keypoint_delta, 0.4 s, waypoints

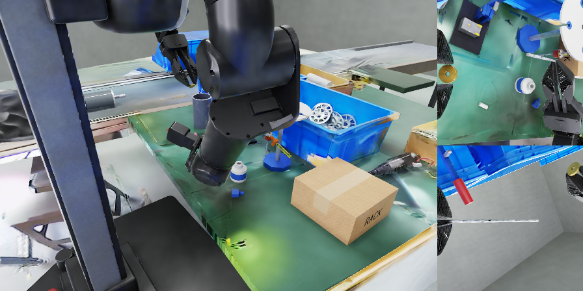R 56 330 795, 31 -25 92, 27 -90 -33, 3. L -91 311 945, 42 74 -52, -78 0 -63, 21. Camera 523, 0 50 86, 100 0 0

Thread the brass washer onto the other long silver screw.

R500500500501496499499504502 L529479499550436475518436449
